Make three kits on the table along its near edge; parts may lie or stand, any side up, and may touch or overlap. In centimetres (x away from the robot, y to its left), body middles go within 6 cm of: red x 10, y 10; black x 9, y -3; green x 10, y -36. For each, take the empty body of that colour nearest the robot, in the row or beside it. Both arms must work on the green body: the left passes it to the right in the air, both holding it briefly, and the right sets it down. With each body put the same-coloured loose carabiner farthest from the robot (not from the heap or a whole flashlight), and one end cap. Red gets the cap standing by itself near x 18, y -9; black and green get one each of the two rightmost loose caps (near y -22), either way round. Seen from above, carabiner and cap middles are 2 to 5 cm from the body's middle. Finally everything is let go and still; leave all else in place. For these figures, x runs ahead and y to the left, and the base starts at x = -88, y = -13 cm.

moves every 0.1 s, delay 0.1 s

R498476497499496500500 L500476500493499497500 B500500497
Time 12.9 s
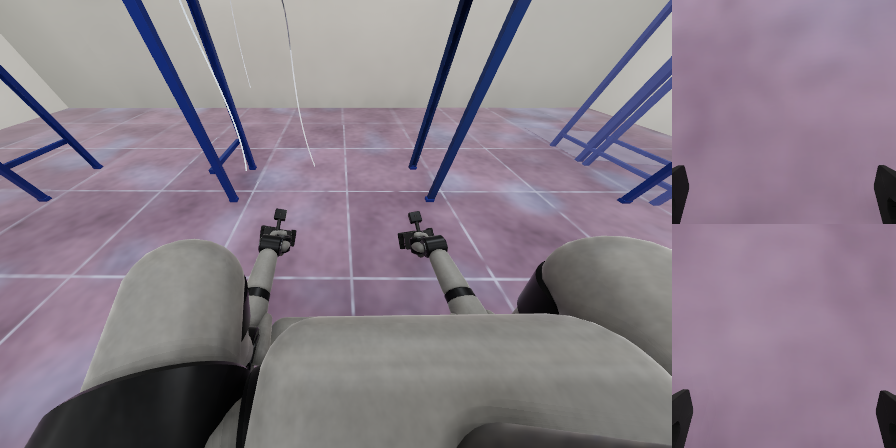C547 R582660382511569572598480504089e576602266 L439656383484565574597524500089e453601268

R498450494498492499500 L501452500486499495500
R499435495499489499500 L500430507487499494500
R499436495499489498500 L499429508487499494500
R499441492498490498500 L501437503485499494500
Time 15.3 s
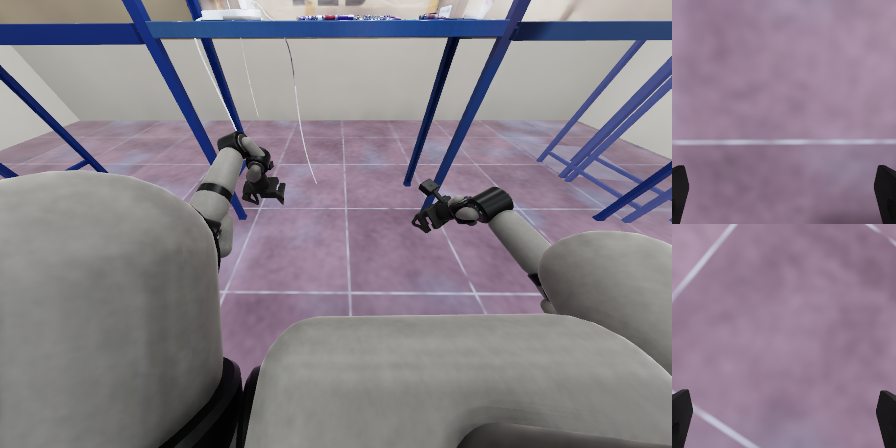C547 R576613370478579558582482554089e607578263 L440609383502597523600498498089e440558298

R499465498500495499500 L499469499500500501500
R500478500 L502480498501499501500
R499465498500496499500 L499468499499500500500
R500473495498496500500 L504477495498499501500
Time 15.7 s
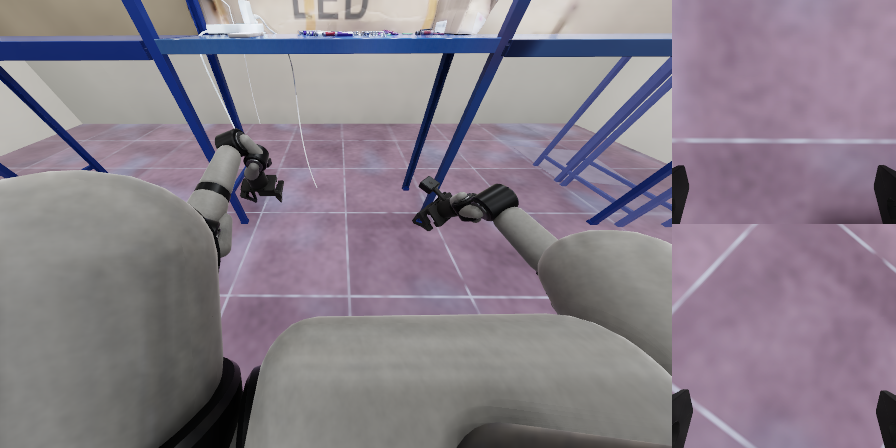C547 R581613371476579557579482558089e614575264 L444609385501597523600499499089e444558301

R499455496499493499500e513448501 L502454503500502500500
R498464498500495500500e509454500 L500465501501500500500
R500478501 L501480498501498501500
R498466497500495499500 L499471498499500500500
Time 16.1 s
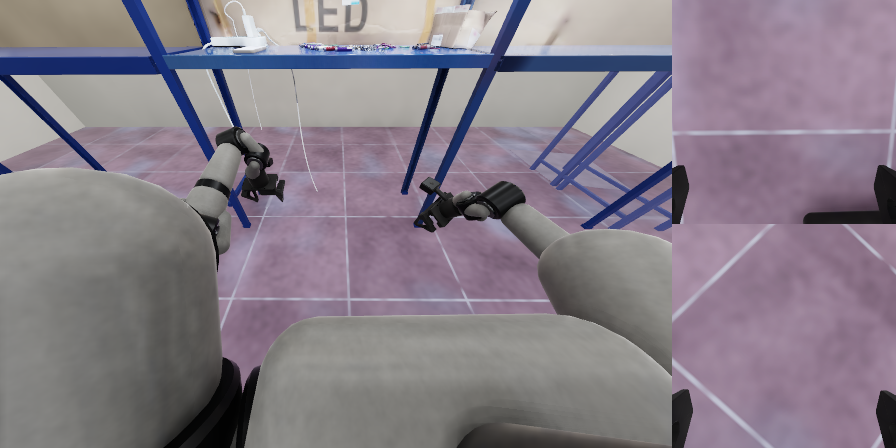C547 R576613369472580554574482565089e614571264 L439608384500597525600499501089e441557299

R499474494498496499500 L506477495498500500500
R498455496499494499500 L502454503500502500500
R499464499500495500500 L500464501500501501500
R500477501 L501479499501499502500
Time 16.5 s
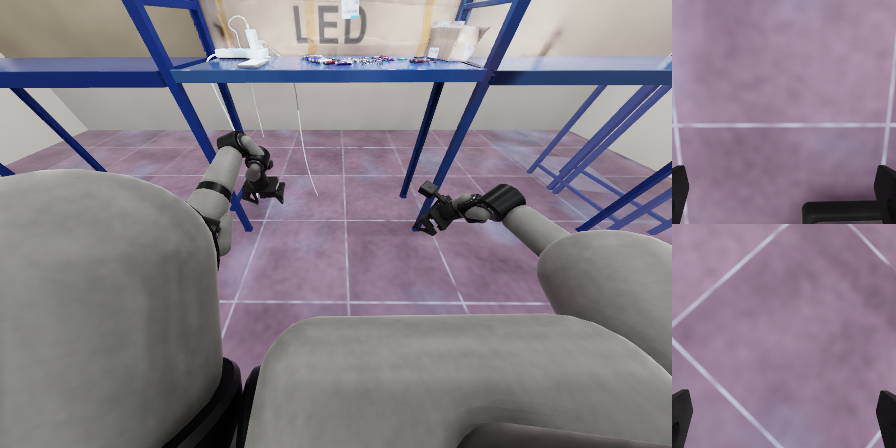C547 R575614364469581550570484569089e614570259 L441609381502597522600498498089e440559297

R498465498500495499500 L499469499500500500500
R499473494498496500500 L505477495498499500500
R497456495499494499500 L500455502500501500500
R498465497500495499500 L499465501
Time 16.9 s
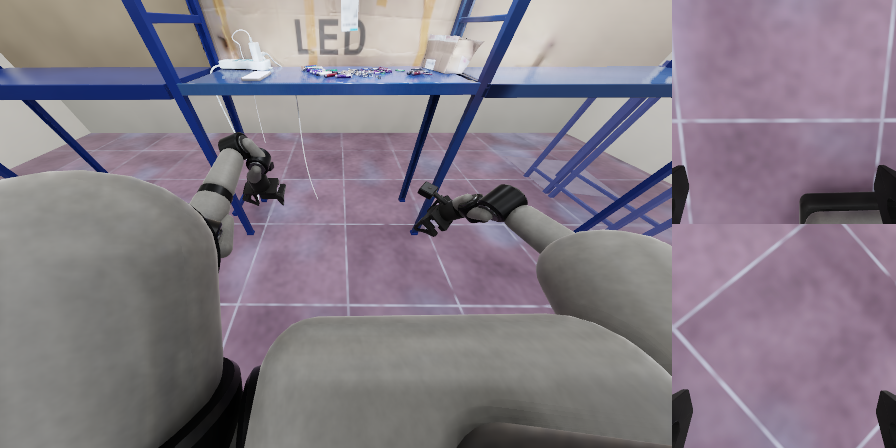C547 R575616363467582546567485573089e617569261 L441612381502598522600498499089e442561297

R500478500e502463501 L501478499501499502500
R498466498499495500500e505453502 L497469499500500501500
R501471496498496500500 L503476495499499500500
R501451499500494498500 L500455502500501500500
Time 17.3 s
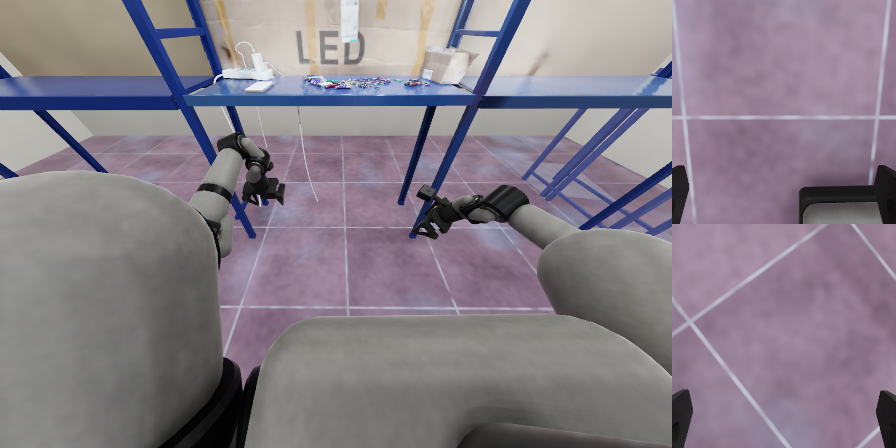C547 R571617362465583543563487577089e615565260 L439613382502597522600498498089e438561298

R499464499500496499500 L499466501500500501500
R500479500 L501480498501498502500
R498465498500495500500 L499469498499500501500
R497472496499495500500 L506476495498500500500
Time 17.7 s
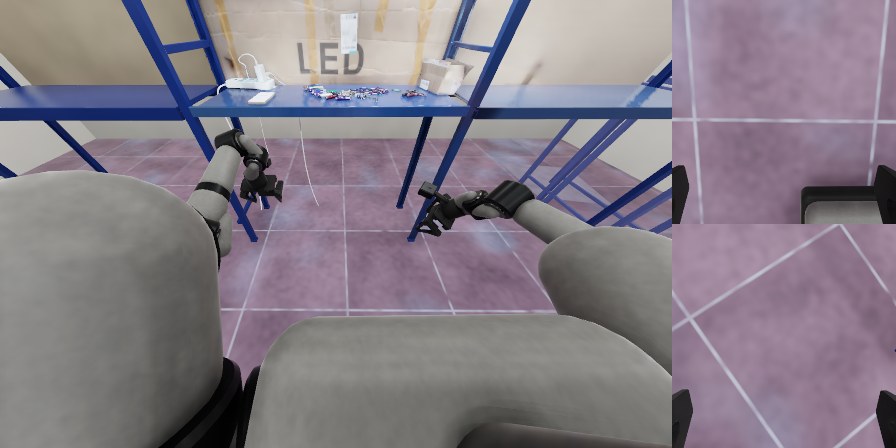C547 R569615360463584540558486581089e614560260 L435611379501597523600499500089e436559295

R498456496499493499500 L500453503500501500500
R498465498500495500500 L498465501501500501500
R499479500 L500480498501499502500
R498466497500495499500e502456501 L499471497499500501500
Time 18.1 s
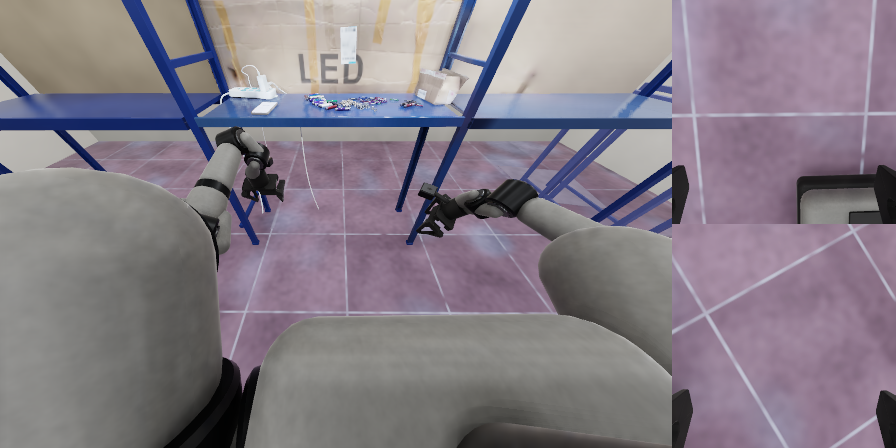C548 R575611359461584538552486584089e621555260 L441607382501597525600500499089e442555297

R498472495498496500500e501459501 L505477495498500500500
R499453497499494499500 L500454503500501500500
R499464499500495499500 L499464500501498502500
R498455496499493499500 L499456500499501501500
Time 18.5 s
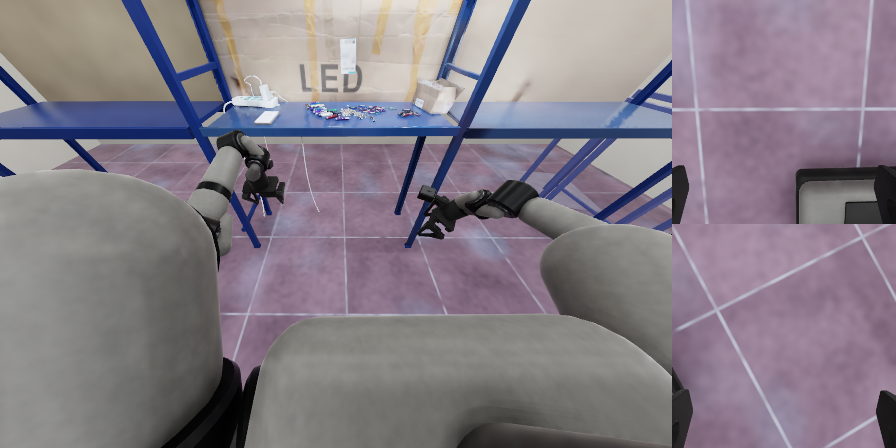C546 R570609358459585532547489588089e619550261 L438605380502597523600498500089e439554296

R497466497499495500500 L500469498499500501500
R499481499 L501480498501498502500
R497466497500495500500 L499467500500500501500
R496471495499495501500 L506476495499500500500
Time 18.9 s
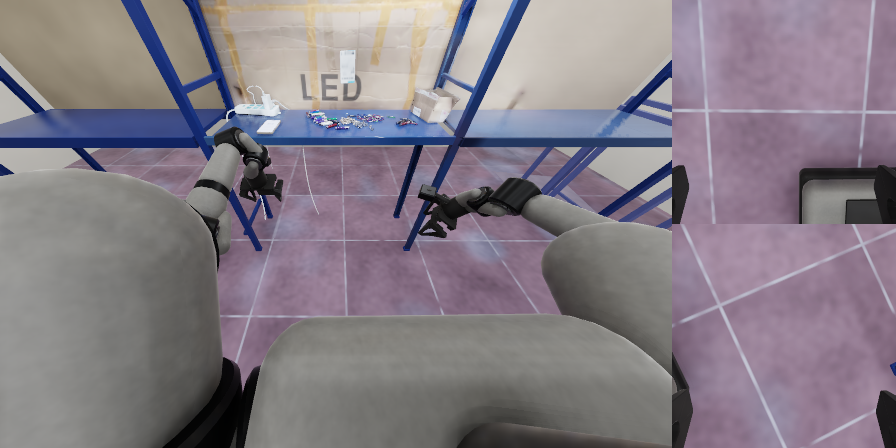C548 R576617359458586529541490591089e626556264 L443613382501597523600499501089e445561298

R497456496499493499500 L501455501500501500500
R498465498500495499500 L498465500
R500478501e499469501 L499481498501498502500
R497467496499495500500e501459501 L499469499500500501500
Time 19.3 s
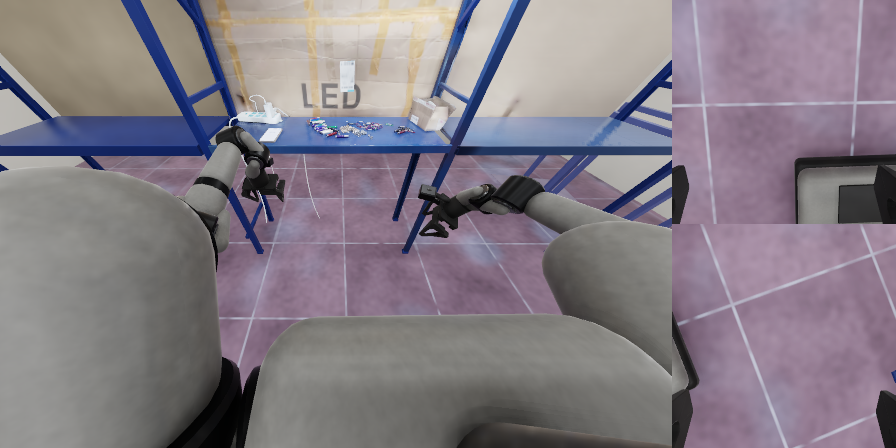C547 R568614356457587525536491593089e618553262 L437610382502597523600499499089e437558298

R498471496499496500500 L506476495499499500500
R499451500501493499500 L501454502500501500500
R499464499500495500500 L498465500500500501500
R500480500 L500480498501498502500
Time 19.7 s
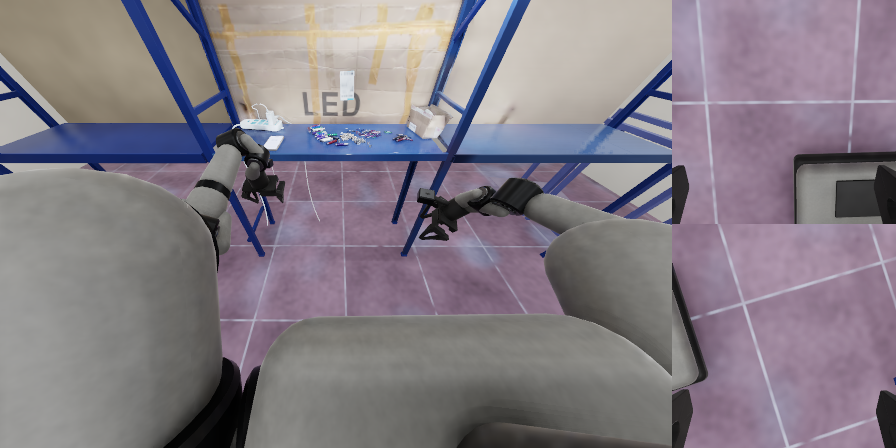C547 R572612355455587520530493595089e623548264 L443608383502597523600498498089e442557299

R497475496499495500500 L513480486502508500500
R495481493498495500500 L520487482500508499500
R495472492499493500500 L519477479501512499500
R496477495499495500500 L508480484501505502500
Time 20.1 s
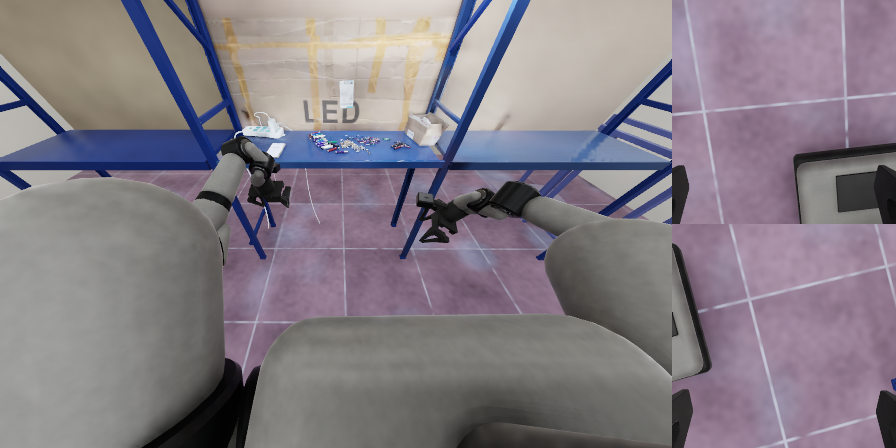C547 R567616353455588516524494597089e618550263 L444612379506596526599497487089e434564293

R496471493499494500500 L519475478501510501500
R495463489498491500500 L526469470502515499500
R493456488497489500500 L534461466503519498500
R494454487497489499500 L528462466503518500500
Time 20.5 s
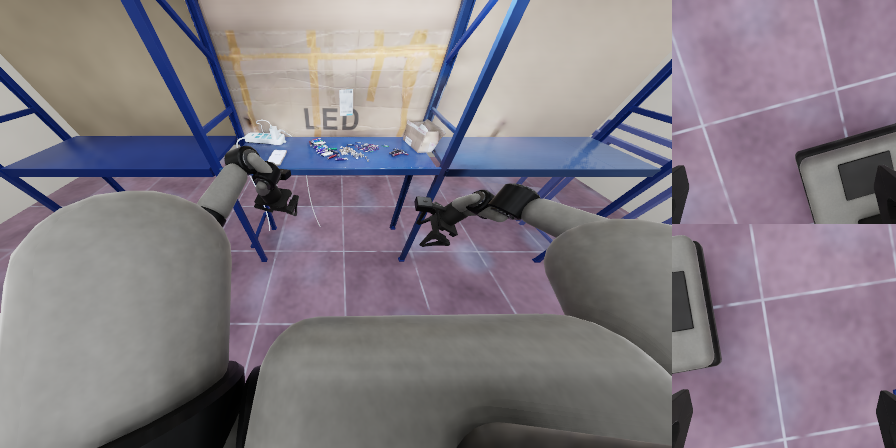C548 R569617348453588508513498599089e621550262 L457612368513595528594496467089e431569285

R493452488499488499500 L530463466502519499500
R494456488499488499500 L530466467502519499500e478468488
R496459489499493499500 L530467468503519499500e479465490
R495459488 L531462470504520498500
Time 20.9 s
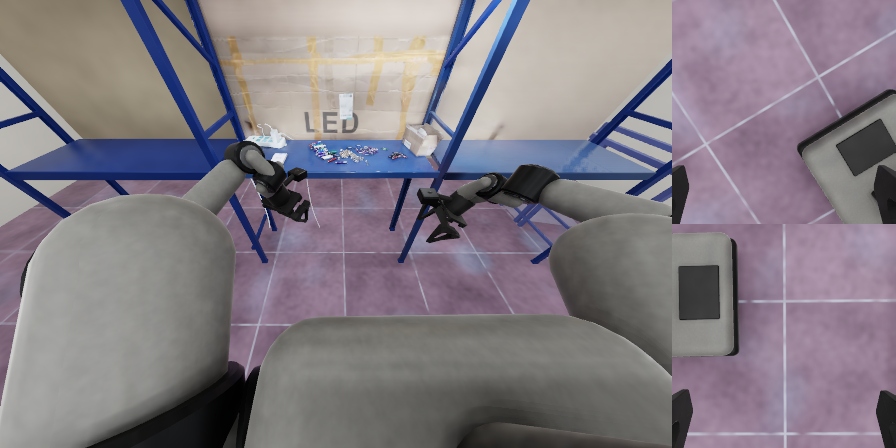C546 R567605345453588500502501600089e622540262 L470603358522594527583496444089e423563282

R495458488e498449493 L531463469504520498500
R497459491 L531465469504519498500e487462494
R496460491 L528468471503519499500e488456494
R495463492 L526467474504520499500
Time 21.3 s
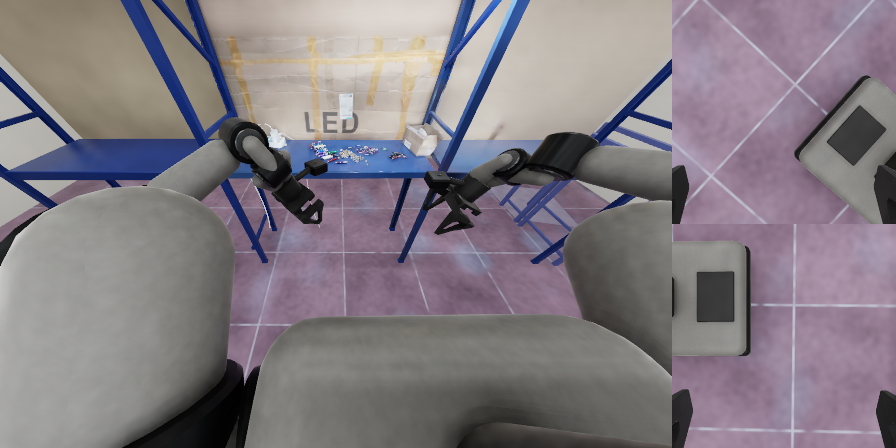C546 R565590340453588498501502600089e621524260 L484589345534591523564496423089e417551279

R496470493 L521472480505519498500
R497475495 L518479482504520498500e492458486
R497486496 L507489491502511500500e495468490
R498494498 L498493498501503501500
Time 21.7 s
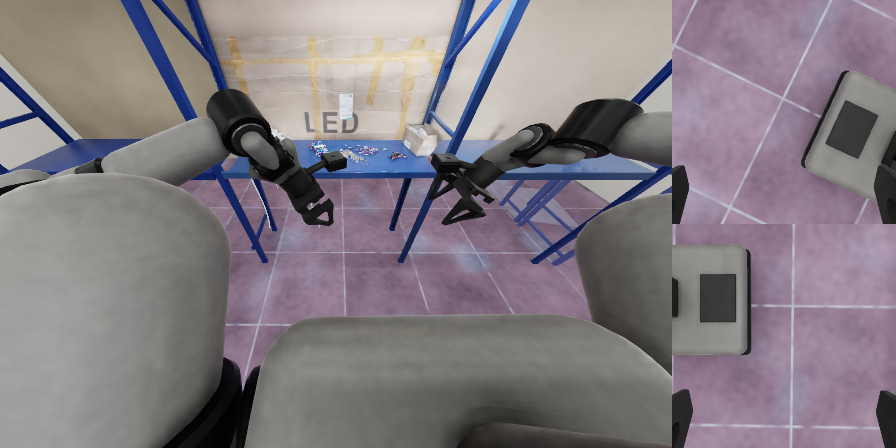C546 R564578338454589500501500600089e619514256 L492579337542589518540500408089e414537276

R498499498 L499498500
R497499498
R498499498
R498499499
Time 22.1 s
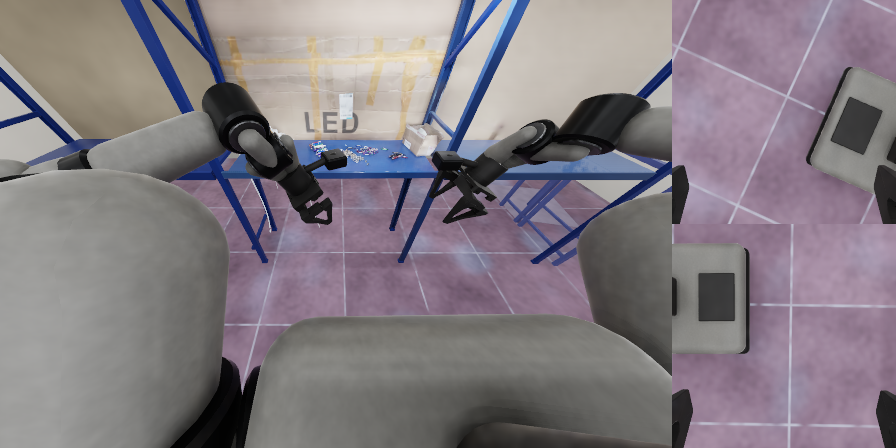C546 R564578338454589500500500600089e619513256 L492578337541589519540501408089e414535275

R498499499
hold
B505500500
B510500500
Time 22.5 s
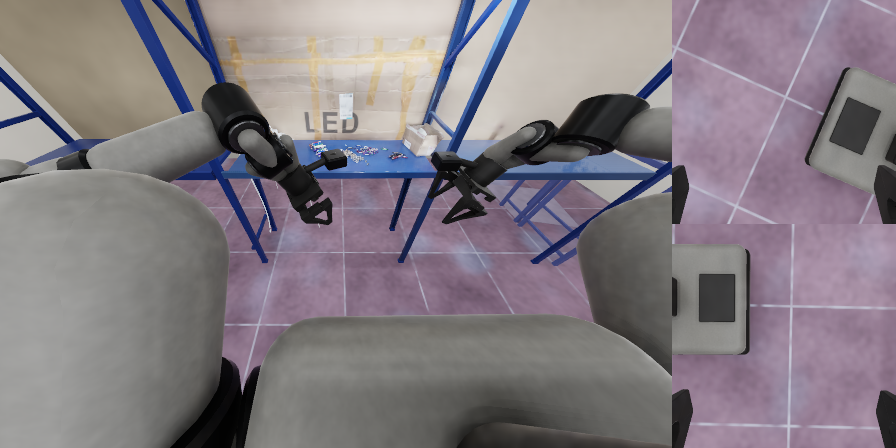C546 R563578337454589500500500600089e619513257 L492578337542589518539500408089e414534276

B515500500
B518500500
B519500500
B519501500
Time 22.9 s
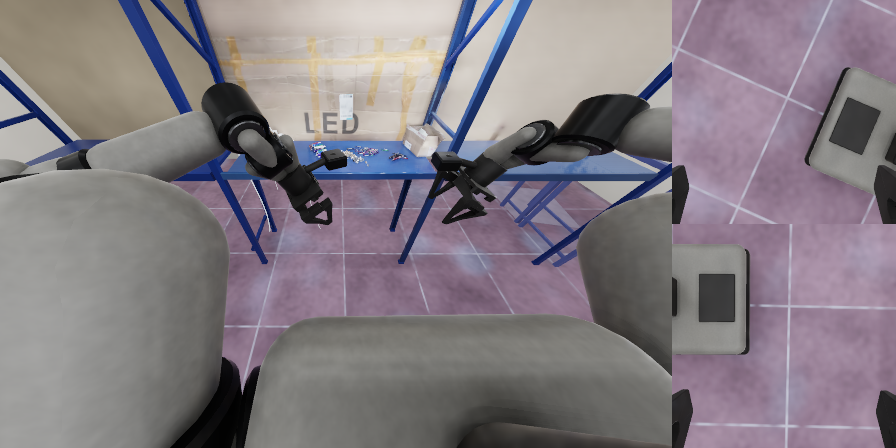C547 R561578337454589500499500600089e618513256 L491579336542589518540500408089e412535274

B519501500
B519501500
B519501500
B519501500
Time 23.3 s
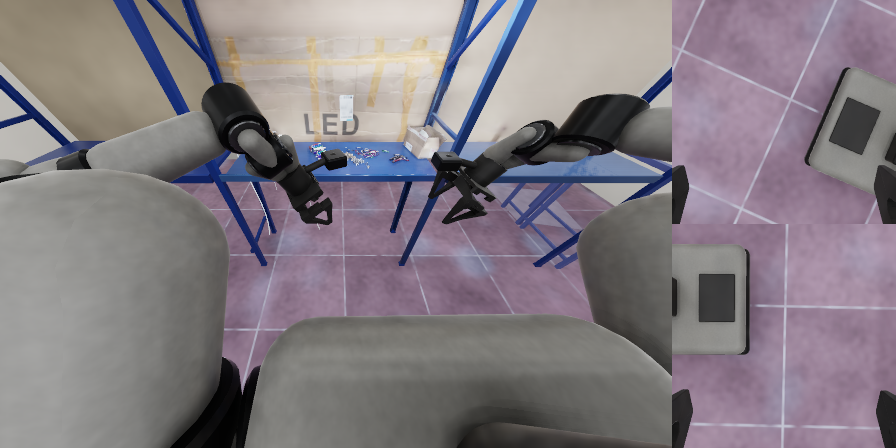C547 R563577337454589499498500600089e620512256 L492577335542589519541500409089e414533272

B519501500
B519501500
B519501500
B519501500
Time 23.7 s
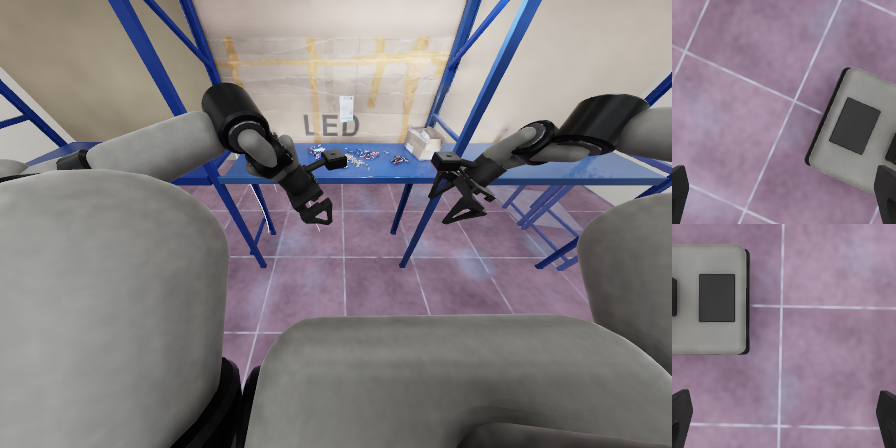C547 R559578338454589500500500600089e615512256 L488578338542589518539500408089e409534276

B519501500
B519501500
B519502500
B519502500
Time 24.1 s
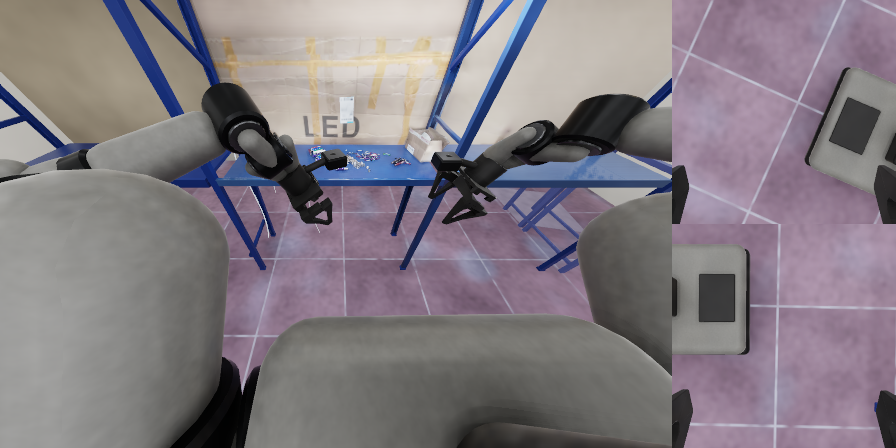C547 R558577333454589500500500600089e614511252 L487577332542589518540500408089e409533271

B519502500
B520501500
B520501500
B520501500
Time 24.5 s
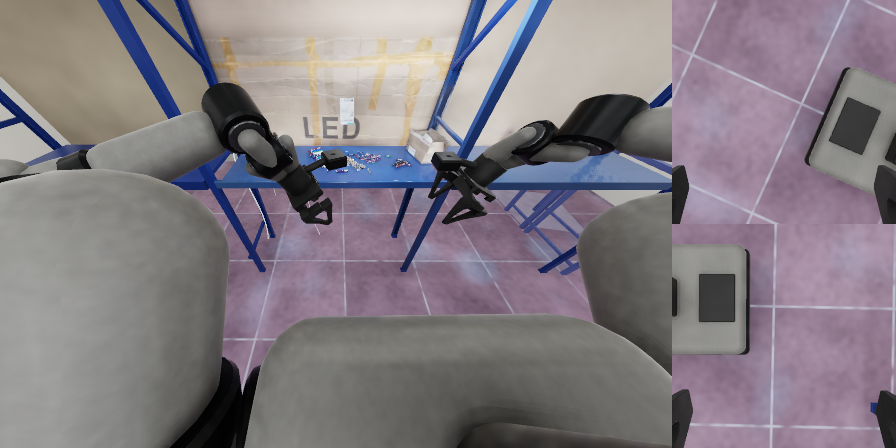C547 R564576336454589500499500600089e621511255 L494576334542589518540500409089e416532272

B519501500
B519501500
B519502500
B519502500
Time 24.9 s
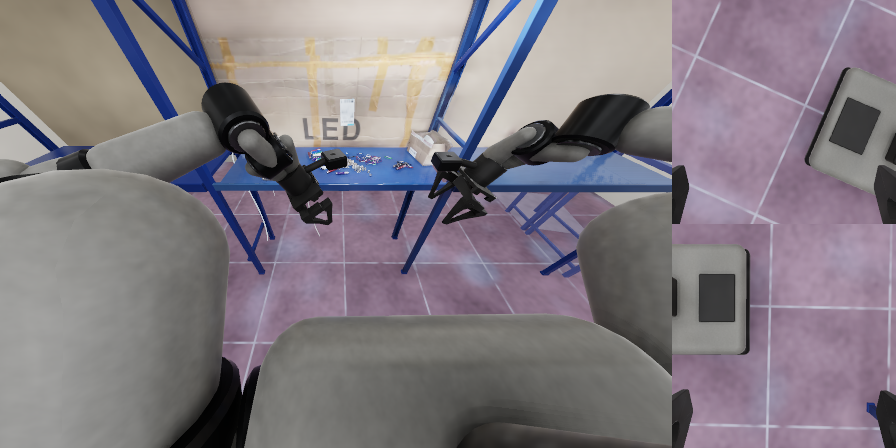C546 R562583336454589500499500600089e619517255 L492583335542589518540500408089e413539273

B519502500
B519501500
B519501500
B519501500
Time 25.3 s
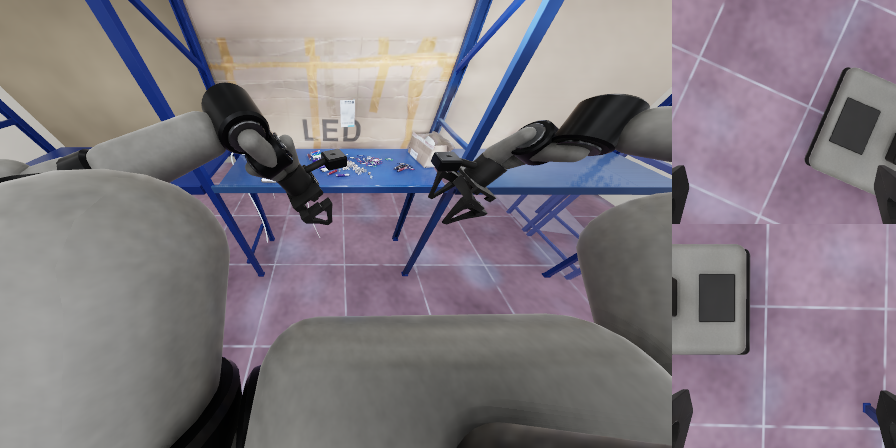C547 R563579337454589500499500600089e620513256 L492579336542589518540500408089e414535275

B519501500
B519501500
B519501500
B519502500
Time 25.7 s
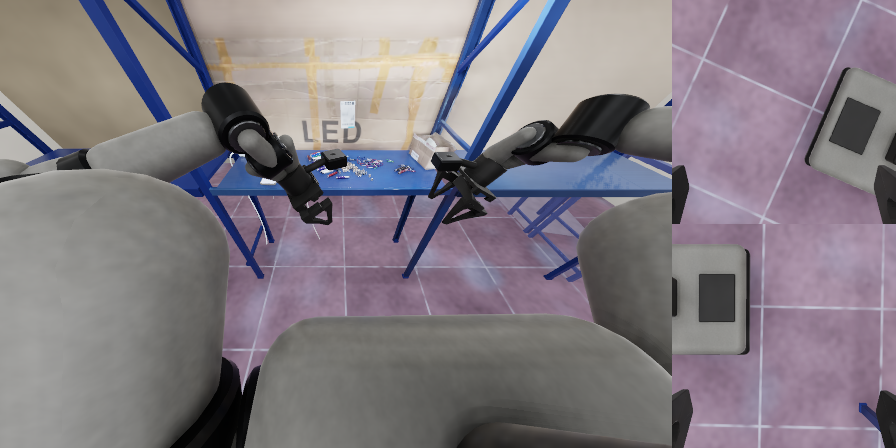C547 R558578340454589500499500600089e615512259 L488578339542589518540500408089e409534277

B519502500
B519502500
B520501500
B520501500
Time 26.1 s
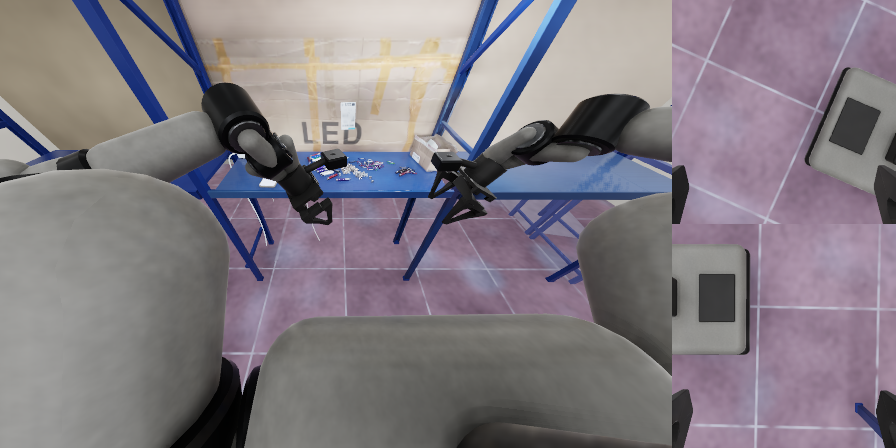C546 R559578338454589500500500600089e615512257 L488578337542589518540500408089e409534276

B520501500
B519501500
B519501500
B519502500
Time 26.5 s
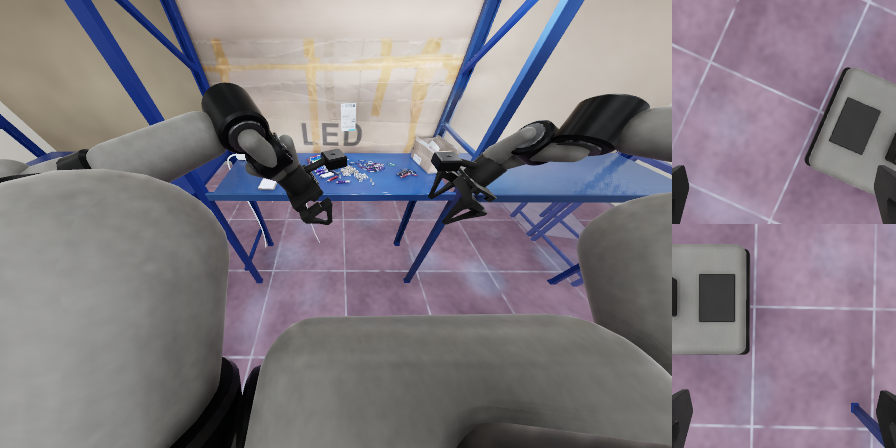C547 R560579343454589500499500600089e617513263 L489579342542589518540500408089e411535280

B519502500
B519502500
B519501500
B519501500
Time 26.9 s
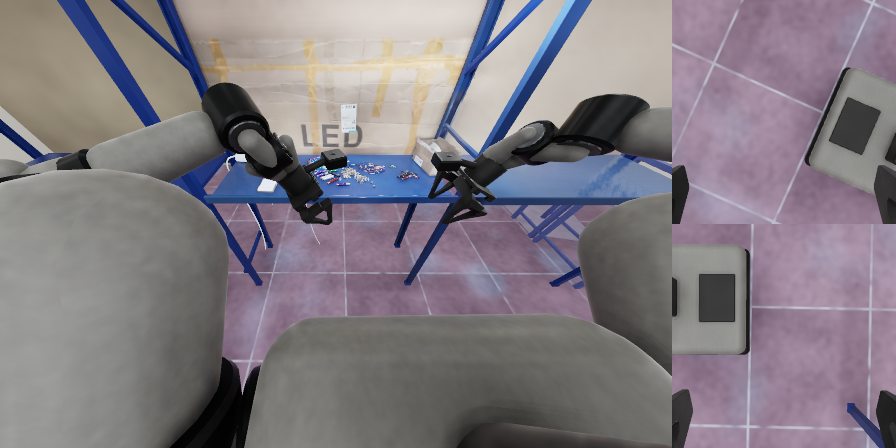C547 R559581336454589499499500600089e616516255 L489581335542589518540500409089e411537273

B519501500
B519501500
B519501500
B519502500
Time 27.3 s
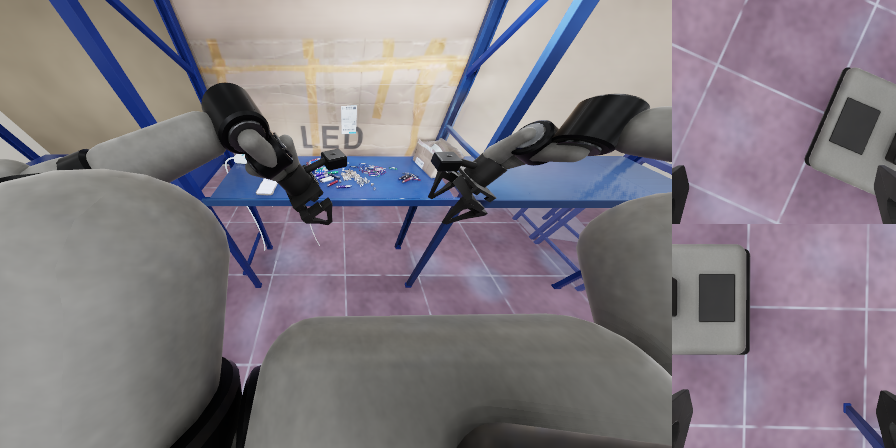C546 R562577339454589499497500600089e620511259 L492577336541589519542500409089e414533273

B519502500
B520502500
B520501500
B520501500
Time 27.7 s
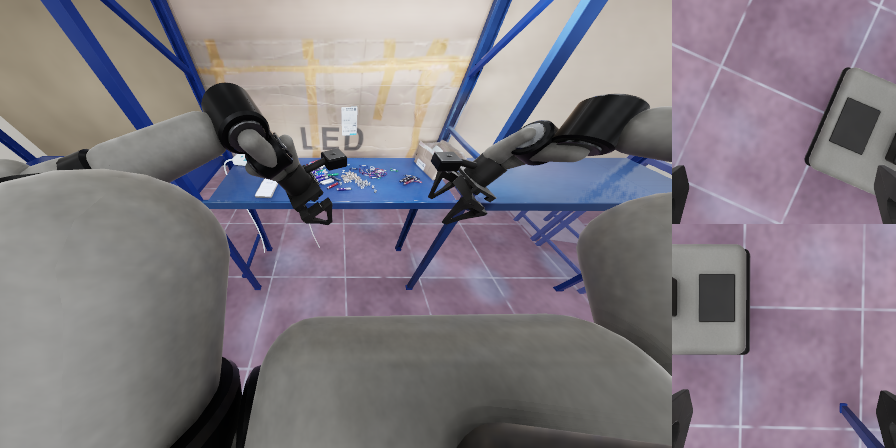C548 R561580335454589500500500600089e617515254 L491581335542589518539500408089e412537274

B519501500
B519501500
B519501500
B519502500
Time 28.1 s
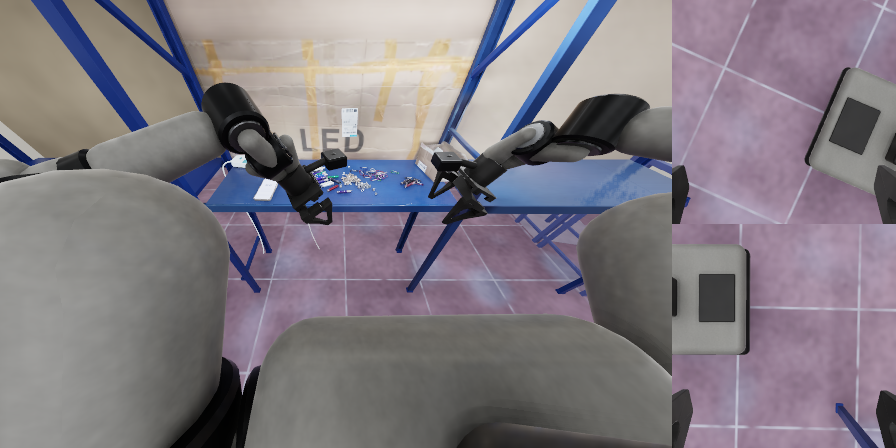C547 R565578336454589500499500600089e622513255 L494579334542589518540500408089e416535272

B519502500
B519502500
B519501500
B519501500
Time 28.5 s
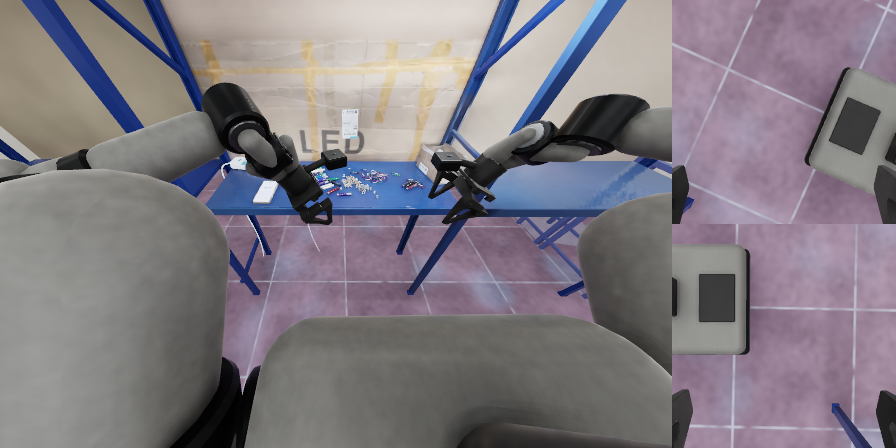C547 R563578335454589500500500600089e619513253 L492579334542589518539500408089e414535273

B519501500
B519501500
B519501500
B519502500
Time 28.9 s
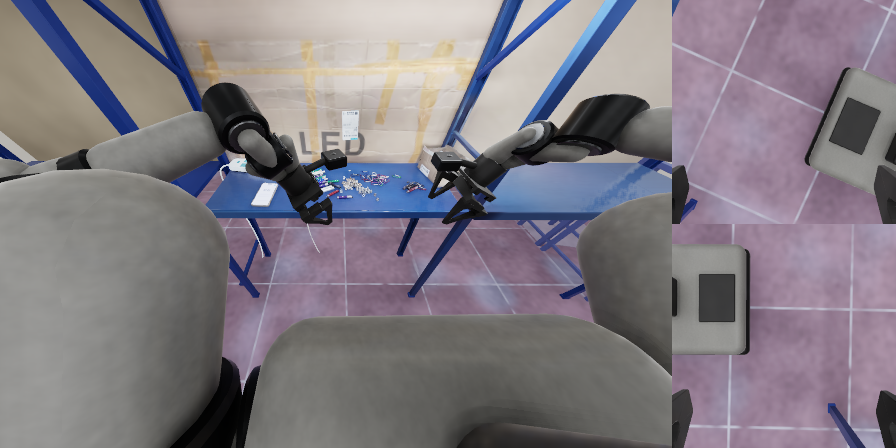C547 R561578338454589499499500600089e618512257 L490578336542589519541500409089e412534274

B519502500
B519502500
B520501500
B520501500
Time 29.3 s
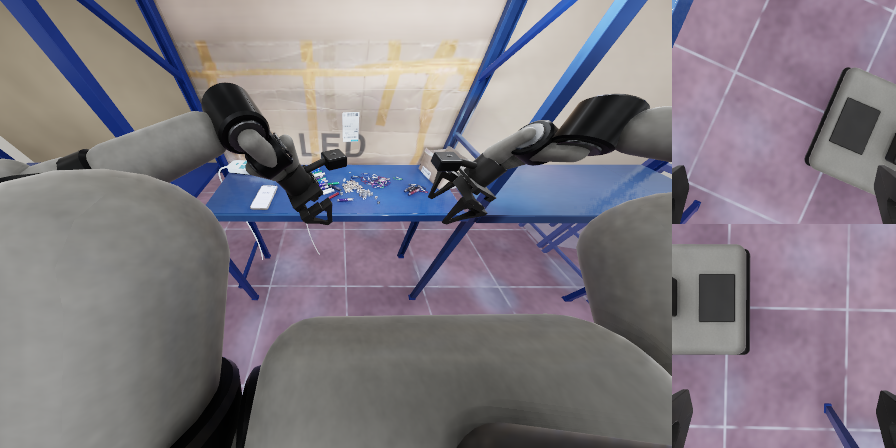C547 R562579338454589500499500600089e619514258 L492579337542589518540500408089e414535275

B520501500
B519501500
B519501500
B519502500
